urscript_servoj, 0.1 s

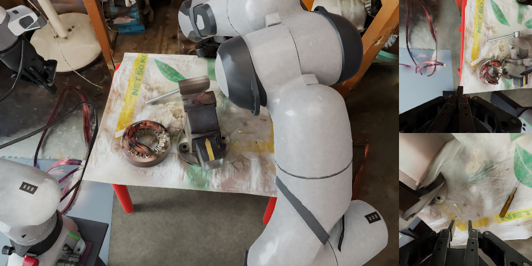R joints 34 29 -12 -101 -4 105 -43, 514 -124 124, -30 -30 -90, 89 -43 -15, 29. L joints -5 -41 25 -158 -1 118 5, 321 361 250, 5 -30 -95, 17 -94 30, 0. Camera -225 -139 993, 54 11 -83, 19 -98 0
servoj([0.5984, 0.5031, -0.2155, -1.7547, -0.0657, 1.8341, -0.7524]) # right
rq_move(171) # right
servoj([-0.0811, -0.7071, 0.4433, -2.7550, -0.0182, 2.0642, 0.0826]) # left
rq_move(255) # left

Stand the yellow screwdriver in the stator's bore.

servoj([0.6337, 0.5970, -0.2461, -1.6596, -0.1196, 1.7942, -0.6203]) # right
